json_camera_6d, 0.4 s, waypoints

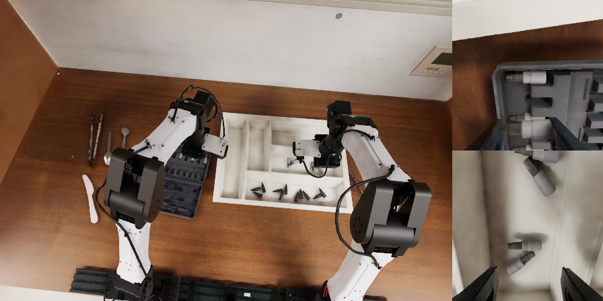R 299 30 852, -2 36 93, 4 -93 36, 47. L -91 6 864, 0 41 91, -21 89 -40, 34. Camera 845, 2 -43 -90
{"right": {"position": [0.299, 0.030, 0.852], "rotation": [-0.999, -0.043, -0.001, 0.039, -0.932, 0.360], "gripper": 0.047}, "left": {"position": [-0.091, 0.006, 0.864], "rotation": [0.977, 0.194, -0.087, -0.212, 0.891, -0.402], "gripper": 0.034}}

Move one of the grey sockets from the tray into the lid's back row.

{"right": {"position": [0.301, 0.036, 0.871], "rotation": [-0.997, -0.081, 0.019, 0.080, -0.885, 0.458], "gripper": 0.046}, "left": {"position": [-0.095, 0.008, 0.874], "rotation": [0.979, 0.192, -0.070, -0.204, 0.887, -0.414], "gripper": 0.028}}
